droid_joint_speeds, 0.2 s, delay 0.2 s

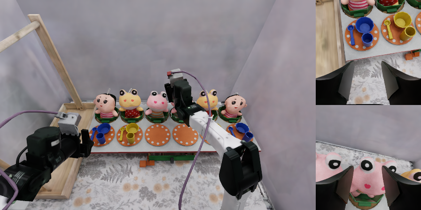R joints 23 107 94 1 22 -12, 550 -146 289, 98 1 -20, 7 -96 28, 54. L joints -15 48 58 -39 -5 -5, 263 246 266, 87 -14 -48, -15 -99 2, 53. Camera -68 -24 810, 70 -3 -71, -1 -100 3

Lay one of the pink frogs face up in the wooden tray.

[0.00, 0.00, 0.00, 0.00, 0.00, 0.00, 0.39, 0.00, 0.01, 0.00, -0.01, 0.00, 0.00, 0.39]
